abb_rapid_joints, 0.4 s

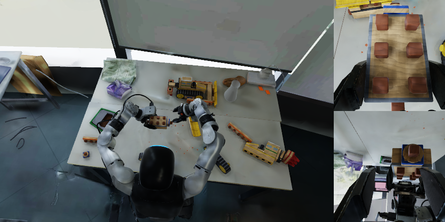R joints -122 -46 127 32 -89 -3 -61, 362 -42 181, 6 65 -76, -100 5 -4, 52. L joints -84 55 -62 22 -46 25 -72, 342 53 144, -1 -72 -69, -100 0 2, 63. Camera -153 -39 1107, 51 3 -86, 7 -100 0
T_ROB_R: MoveAbsJ [-121.5,-46.4,127.0,32.4,-89.0,-3.3,-61.0], vmax, fine, tool0;
T_ROB_R: g_MoveTo 51.6;
T_ROB_L: MoveAbsJ [-83.6,54.5,-62.2,21.9,-46.0,25.2,-72.0], vmax, fine, tool0;
T_ROB_L: g_MoveTo 63.3;

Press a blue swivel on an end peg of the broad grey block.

T_ROB_R: MoveAbsJ [-120.9,-45.6,126.7,32.5,-88.8,-2.7,-62.6], vmax, fine, tool0;
T_ROB_R: g_MoveTo 51.9;
T_ROB_L: MoveAbsJ [-83.3,55.1,-62.0,21.8,-45.9,24.8,-71.3], vmax, fine, tool0;
T_ROB_L: g_MoveTo 22.7;
